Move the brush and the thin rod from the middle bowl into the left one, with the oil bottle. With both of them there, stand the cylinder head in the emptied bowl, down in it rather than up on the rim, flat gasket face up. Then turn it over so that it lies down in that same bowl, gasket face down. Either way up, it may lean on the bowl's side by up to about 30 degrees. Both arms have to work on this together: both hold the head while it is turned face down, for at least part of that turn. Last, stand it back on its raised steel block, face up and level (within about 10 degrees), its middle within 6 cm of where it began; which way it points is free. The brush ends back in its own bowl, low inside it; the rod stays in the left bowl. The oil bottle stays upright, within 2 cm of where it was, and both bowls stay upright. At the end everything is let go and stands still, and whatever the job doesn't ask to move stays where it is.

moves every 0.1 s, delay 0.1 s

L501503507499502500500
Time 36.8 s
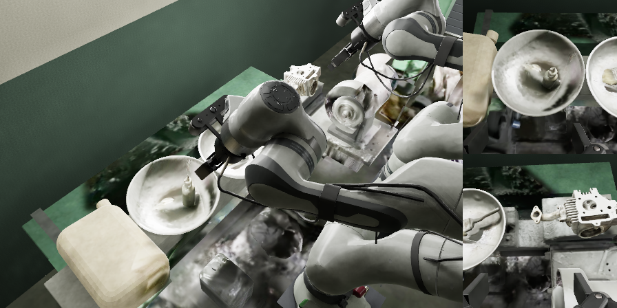C549 R586668498465588532568500573088e685624385 L487670390463587531565500576088e612622305

L502506513499505499500
L505514530497511498493
L506518541496515497493
L508524554495518496488
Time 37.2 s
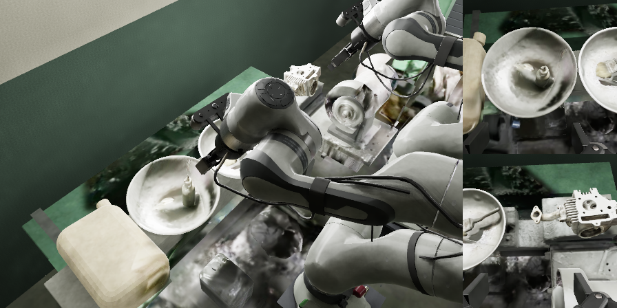C549 R586668498465588532568500573088e685624385 L489674397468589532573502568083e606617306

L508526559495521496493
L509527562495522495488
L508526561495521495493
L508525560494521495488
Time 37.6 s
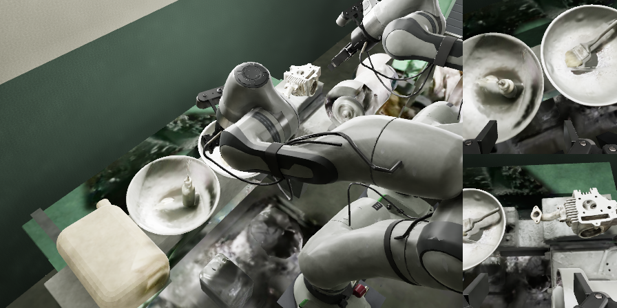C549 R586668498465588532568500573088e685624385 L493685421484593532590501543070e584603315

L508526560494522496493
L508528560494522495488
L508529559495521495494
L508531558495520495490
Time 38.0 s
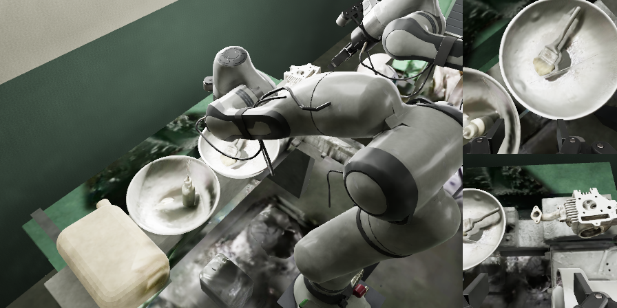C549 R586668498465588532568500573088e685624385 L497697446499597526599498511056e565596337

L509531557495519496495
L508535554495518496491
L508538553495517496495
L507542550495515496494
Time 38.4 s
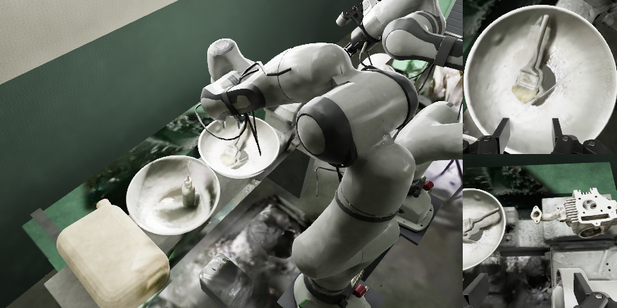C549 R586668498465588532568500573088e685624385 L501712469510598517598493483046e552600364

L507544549495514497500
L506541541497512497500
L505537534498509498500
L502524521499505498500
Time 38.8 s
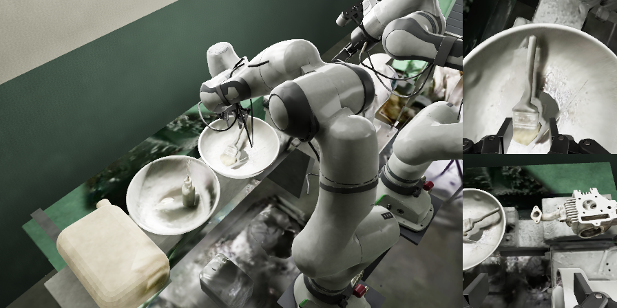C549 R586668498465588532568500573088e685624385 L503730487516598509593488465042e544611386

L502516514499503499500
L501505505
hold
hold
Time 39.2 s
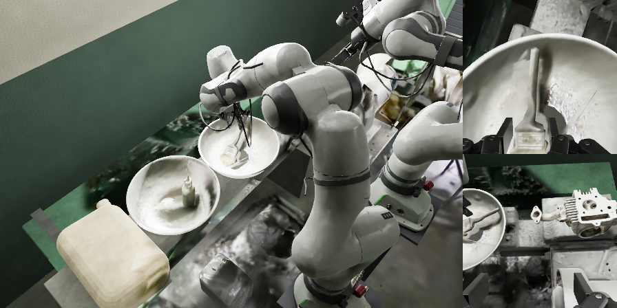C549 R586668498465588532568500573088e685624385 L504736492517598507592487462042e542617392

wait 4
L501505501
L501510502500501500500
L501522506500502500500
L501530508500503500500
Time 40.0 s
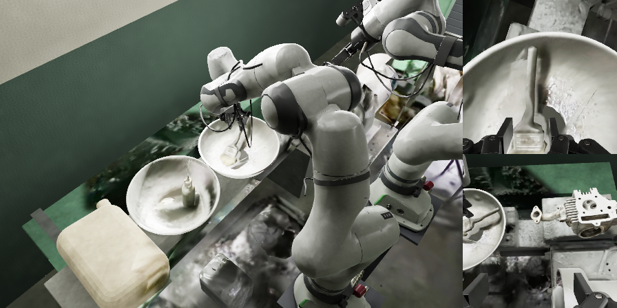C549 R586668498465588532568500573088e685624385 L505739492518598507591486461042e541618393

L503536508
L505536507
L505529505
L504523504
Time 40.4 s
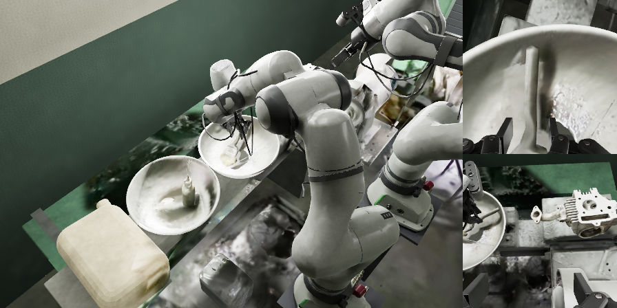C549 R586668498465588532568500573088e685624385 L506753494518598506590486459042e539624399

L501512503
L500506503
L500502503501500500460
L500501502501500500460
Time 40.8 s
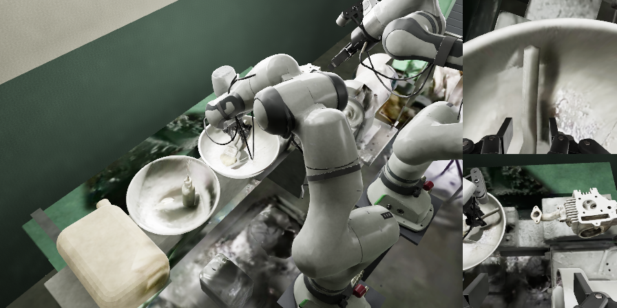C549 R586668498465588532568500573088e685624385 L507758494518598506590486459041e539627401

L500502501501500500460
L500501501500500500470
L500501501500500500479
L500501501500500500484
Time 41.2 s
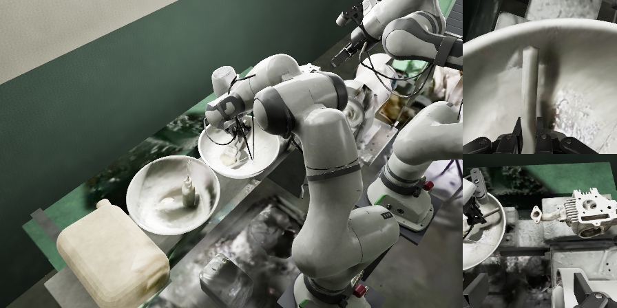C549 R586668498465588532568500573088e685624385 L507758495518598506590486459016e539626401

L500501501500500500484
L500501501500500500484
L499496500
L499492500
L496476498
L493463496
L489445493
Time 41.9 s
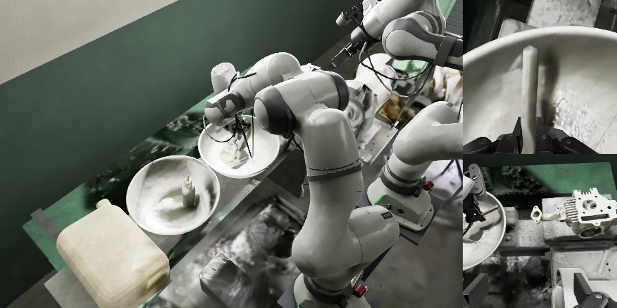C549 R586668498465588532568500573088e685624385 L506752495518598507590487459015e539624399

L487438491
L485440486
L482448481
L485469482
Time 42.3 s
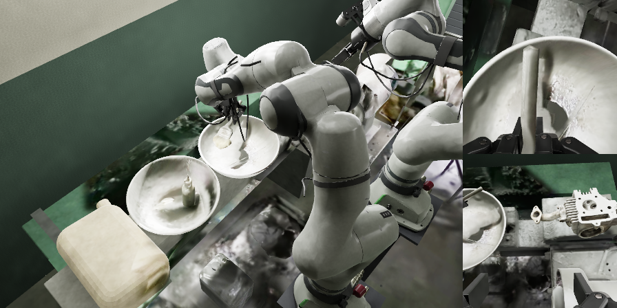C549 R586668498465588532568500573088e685624385 L500728492518598507590486459015e541615390

L489482486
L496495493
L499498497
L500499498
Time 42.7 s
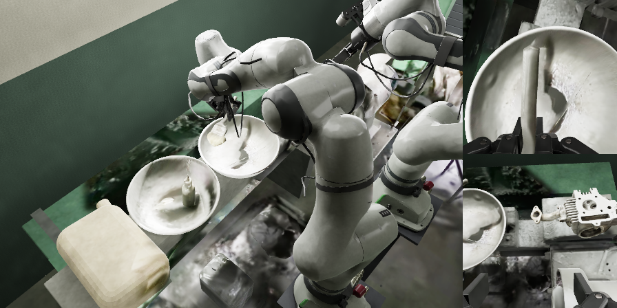C549 R586668498465588532568500573088e685624385 L497721488518598507590486459015e541612386

L500499498
L500499498
L500499498
L500499498
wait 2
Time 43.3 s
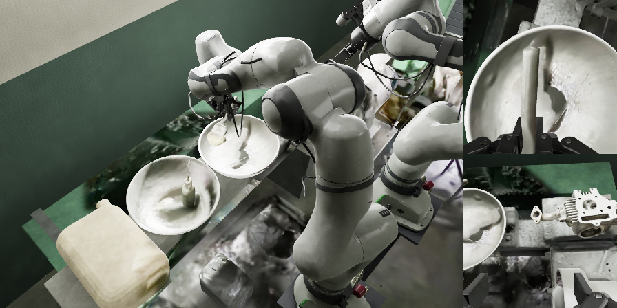C549 R586668498465588532568500573088e685624385 L497721487518598506590486459015e541612386

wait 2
L495500495500498500490
L490500491499496500490
L478500479498493500490
L471500472496490500490
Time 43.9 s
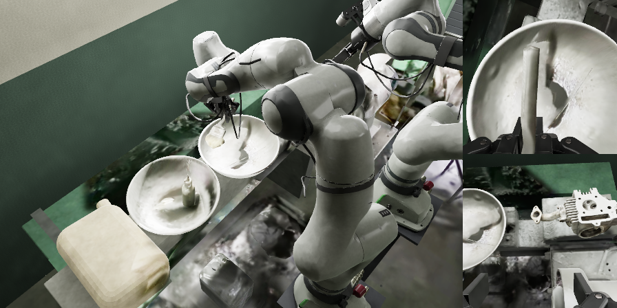C549 R586668498465588532568500573088e685624385 L493721484518598506592486463015e541612384

L462500462495486500490
L458499458494484500490
L456500456494484500490
L456500456494484500490
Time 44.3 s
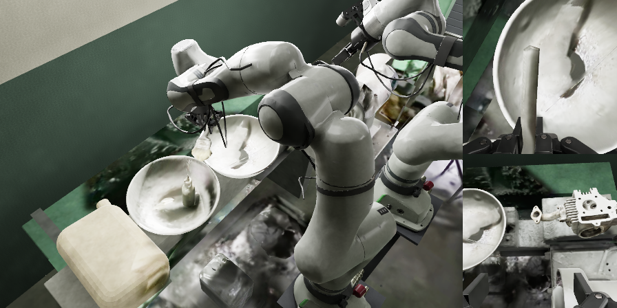C549 R586668498465588532568500573088e685624385 L477721468517599502598484485015e538610381

L456500458494484500490
L456499458494484500490
L455500458494484500490
L455501458494484499490
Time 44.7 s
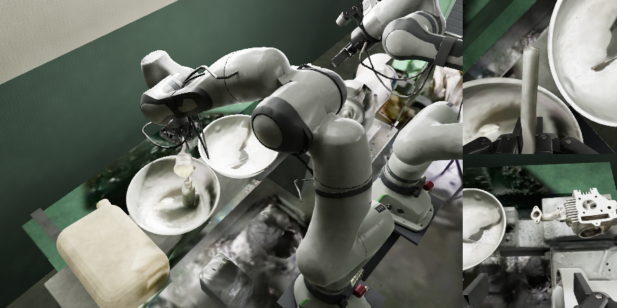C549 R586668498465588532568500573088e685624385 L458721449516599498598484511015e533611378

L456503459494484499490
L456504460494484500490
L465518464495486500490
L474532468496488500490
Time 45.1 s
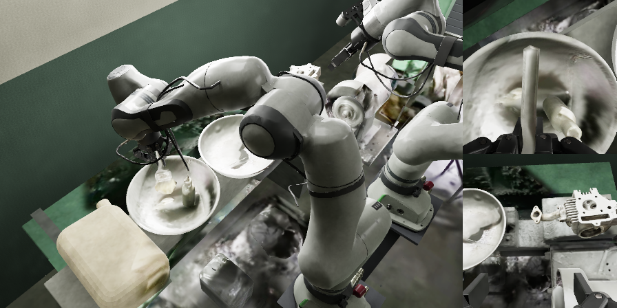C549 R586668498465588532568500573088e685624385 L440722431518598493592486536015e525615378

L489548480498493500490
L499553491
L509551498
L509549498
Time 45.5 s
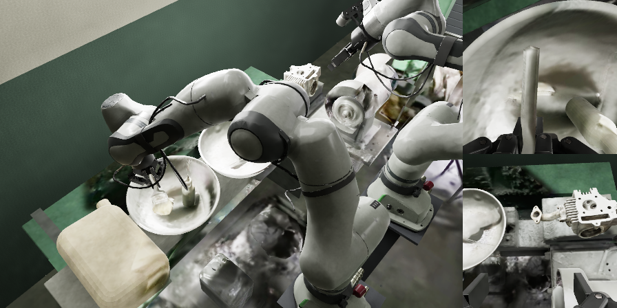C549 R586668498465588532568500573088e685624385 L437741422519598492589487544015e519620380

L507542498
L505537498
L503525500
L503517500
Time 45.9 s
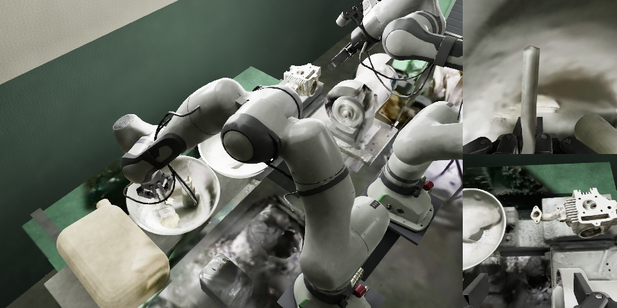C549 R586668498465588532568500573088e685624385 L440758421519598492589487544015e517625383

L501509501
L500506501
L500503501500499500521
L500501502500499500521
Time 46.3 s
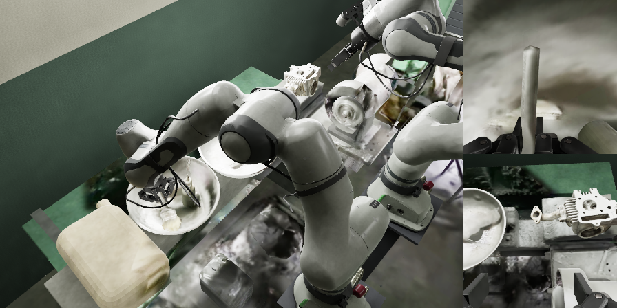C549 R586668498465588532568500573088e685624385 L440762421518598492589487544015e516626384

L499500502500500500521
L500501501500500500514
L500501500500500500506
hold
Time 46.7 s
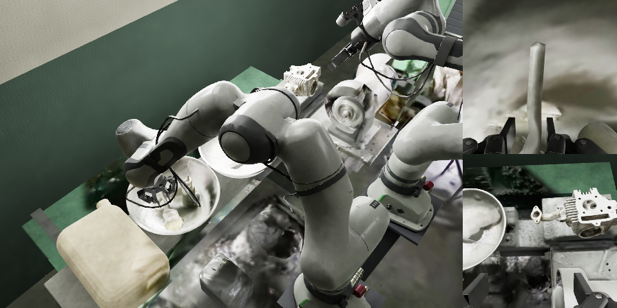C549 R586668498465588532568500573088e685624385 L440762421518598492589487545036e516626384

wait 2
L499496501
L498492501
L496477502
L495466502
L492449502
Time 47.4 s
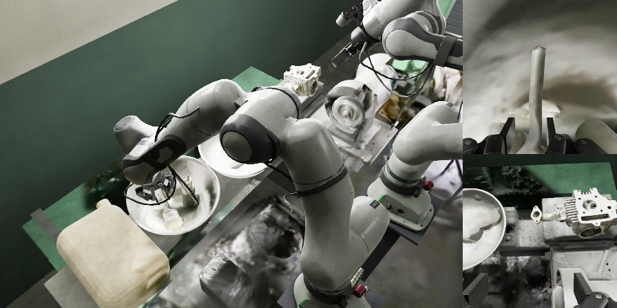C549 R586668498465588532568500573088e685624385 L439756422518598492589487545037e517625383

L491443503
L501440509500508500500
L513443516501515500500
L535465525503524501500
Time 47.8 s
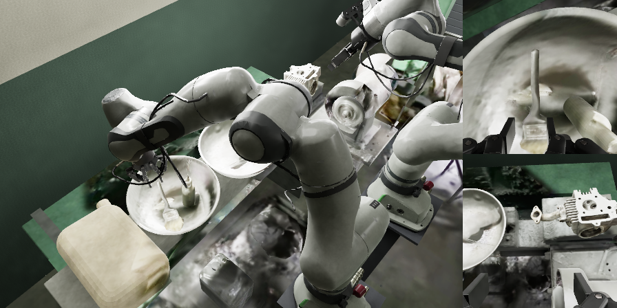C549 R586668498465588532568500573088e685624385 L437733425517598492592487537037e522617378

L547483527504530502500
L555500527504532503500
L553500527505533503500
L552499527505533503500
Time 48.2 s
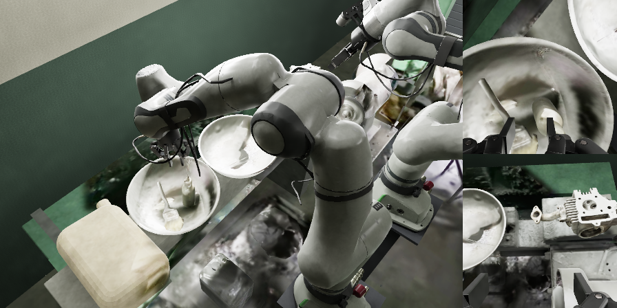C549 R586668498465588532568500573088e685624385 L457725438511599491599488493037e533609374

L552499527505533503500
L554500528505533503495
L553499528505532502495
L551505528504530502500
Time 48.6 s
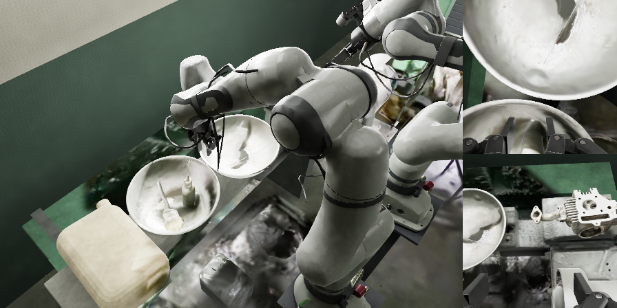C549 R586668498465588532568500573088e685624385 L479725451504600495583494445034e543604370

L550511528504529503500
L541523524503521502500
L532531518502512501500
L514527510501505500500
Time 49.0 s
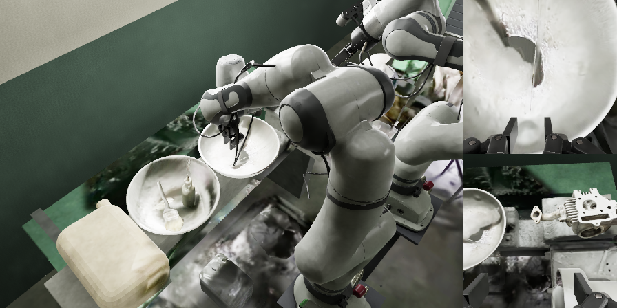C549 R586668498465588532568500573088e685624385 L499731462500600499559499419032e547603371

L508520507
L501506501
hold
hold
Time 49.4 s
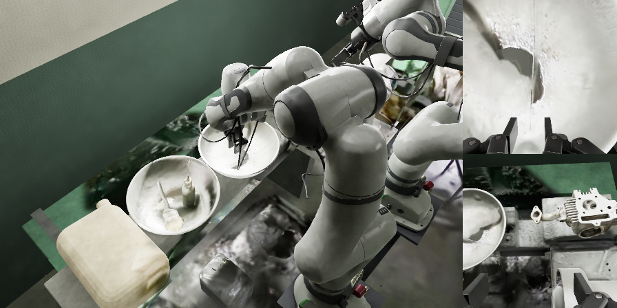C549 R586668498465588532568500573088e685624385 L502738464501600500556500417032e546605375

hold
L499505500500501501500
L498511500
L497525501500503500500
L495534502500504500500
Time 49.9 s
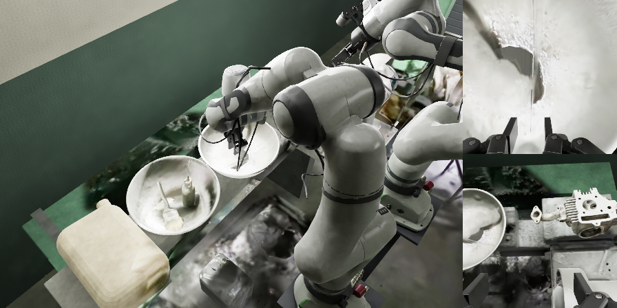C549 R586668498465588532568500573088e685624385 L502741464500600500555500417032e545606377

L494540502
L496541502500502500500
L498533501
L498526501
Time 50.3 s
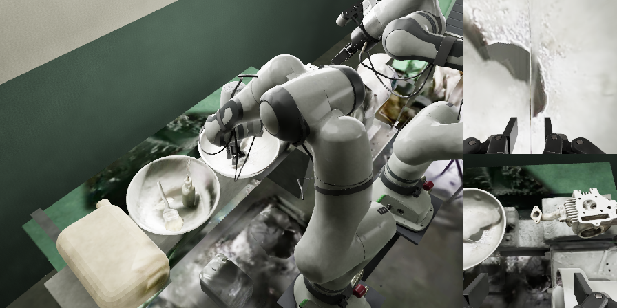C549 R586668498465588532568500573088e685624385 L501757465500600500552500415032e540612385

L498513500
L499507500
L499502500500500500468
L499501500500500500468
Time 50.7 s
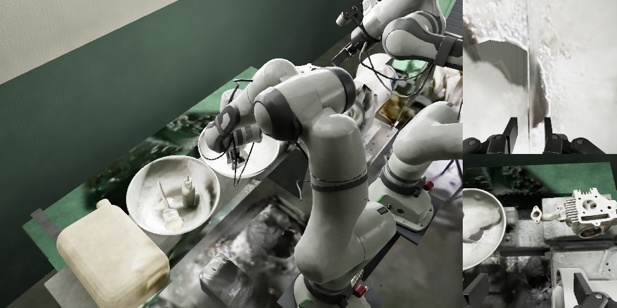C549 R586668498465588532568500573088e685624385 L500762465500600500552500414031e538615388

L499501500500500500470
L499501500500500500479
L499501500500500500488
L499501500500500500495
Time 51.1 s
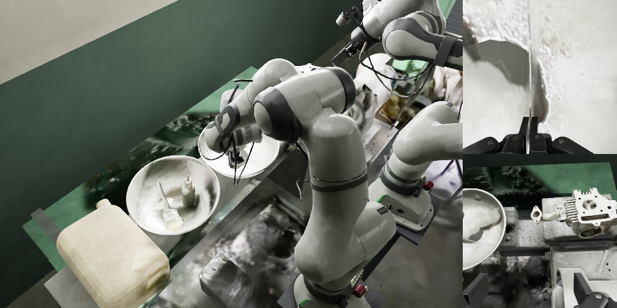C549 R586668498465588532568500573088e685624385 L500762465500600500552500414005e538615388

L499501500500500500495
L500501500500500500495
L500497500
L500493500
L500478500
L501464499
L501447498
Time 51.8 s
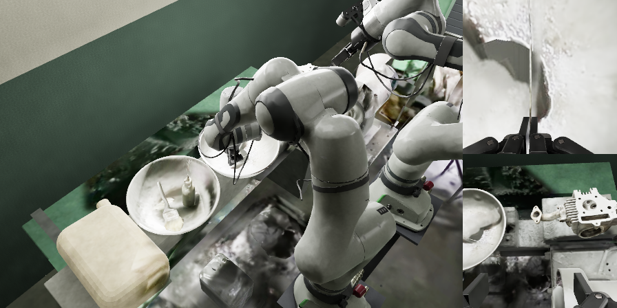C549 R586668498465588532568500573088e685624385 L500757465500600500552500414005e539613385

L502440497
L497443492
L492449488
L490468488
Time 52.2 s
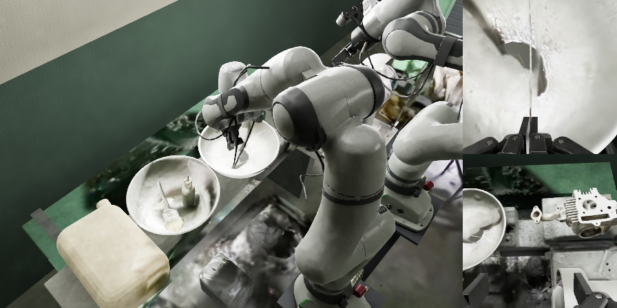C549 R586668498465588532568500573088e685624385 L498734464500600500552500415005e545605374

L492481491
L499495497
L501498499
L502498500
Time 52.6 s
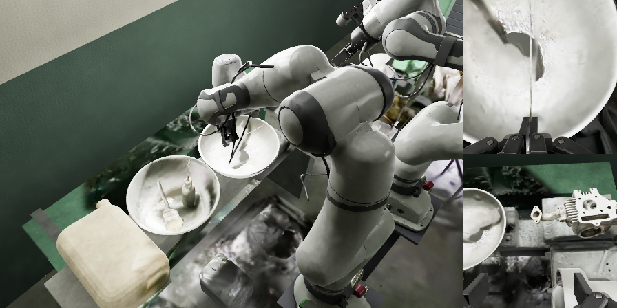C549 R586668498465588532568500573088e685624385 L495727461500600500552500415005e547602369

L502498500
L502498500
L502499500
hold
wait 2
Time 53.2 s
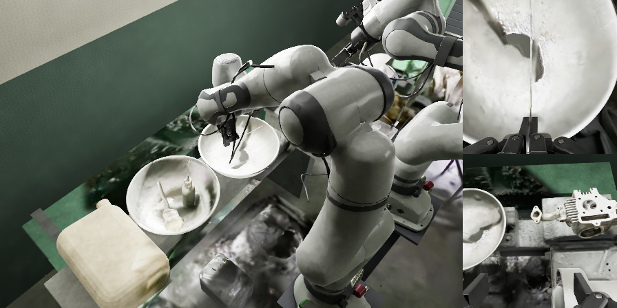C549 R586668498465588532568500573088e685624385 L495727461500600500552500415005e547602369

hold
L497499494500497500495
L494499488500494500495
L486499473500488500495
L482500463500483501495
L475500451500478501495
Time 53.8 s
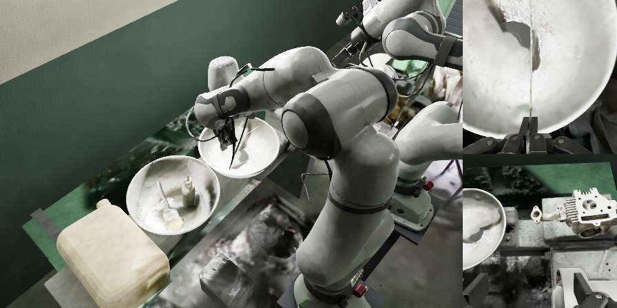C549 R586668498465588532568500573088e685624385 L492727453501600499563499422005e548601366

L474499447501475501495
L471499444501474501495
L472499444500474501495
L473502446500475500495
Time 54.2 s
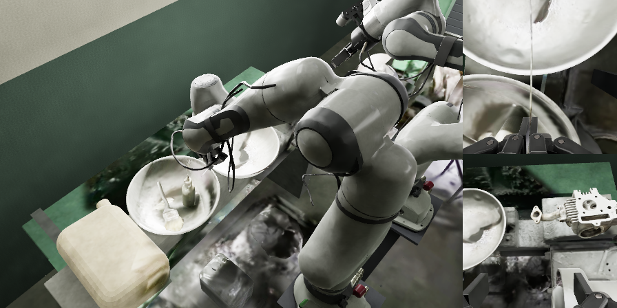C549 R586668498465588532568500573088e685624385 L481726431500600500587500451005e551598356

L472503447500475501495
L476516453500478501495
L480528460500482501495
L488544479500490501495
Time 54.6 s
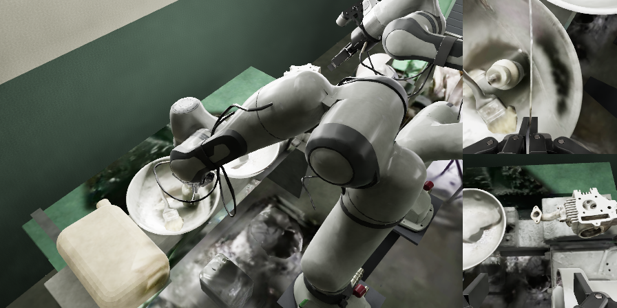C549 R586668498465588532568500573088e685624385 L470730409500600500599500484005e550598352

L493551494500496501495
L499547503
L499538502
L498523500
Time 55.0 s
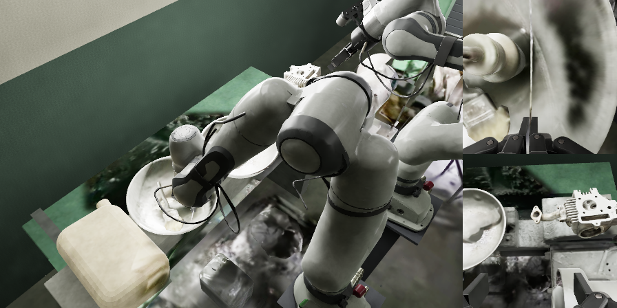C549 R586668498465588532568500573088e685624385 L468749406500600500600500491005e540601360

L499517501
L499510501
L499507501
L498502500500500500517
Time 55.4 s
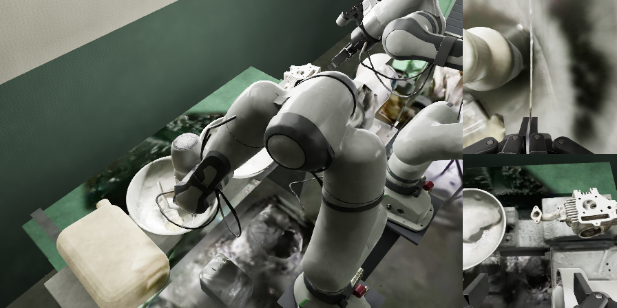C549 R586668498465588532568500573088e685624385 L468755406500600500600500491005e536604363

L499501500500500500517
L499501500500501500517
L500501500500501500508
hold
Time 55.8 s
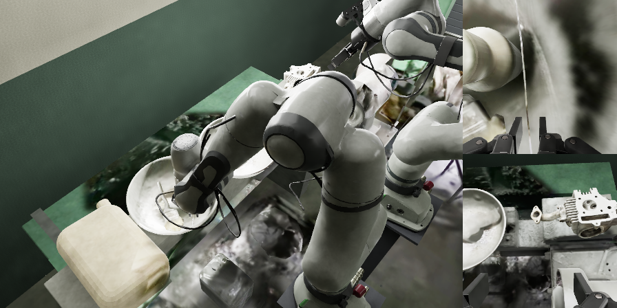C549 R586668498465588532568500573088e685624385 L468755406500600500599500490022e536604364

hold
hold
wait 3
R499501503499500499500 L499496500
R498503507 L499491500
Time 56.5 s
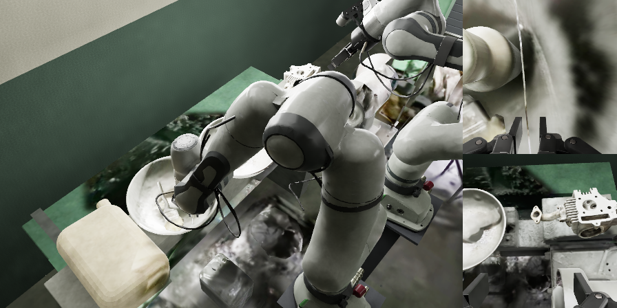C549 R586668498465588532568500573088e684623386 L468755406500600500599500490022e536603363

R495505516497499497500 L500474500
R492507523496499495500 L502460499
R489510532495498493500 L504443502500497500500
R486511537494498492500 L507437505499495499500
